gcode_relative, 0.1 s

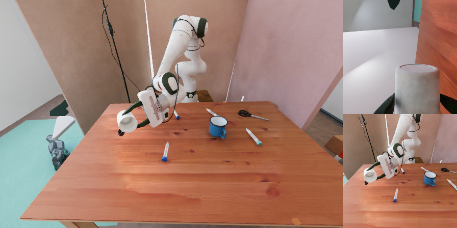R 606 -386 123, 57 -81 -15, 3 20 -98, 81. Camera 1112 -184 490, -83 1 -55, 3 100 -4

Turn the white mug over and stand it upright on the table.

G91 G1 X0.0 Y0.0 Z0.0 A1.5 B-2.2 C-0.3 S39.8
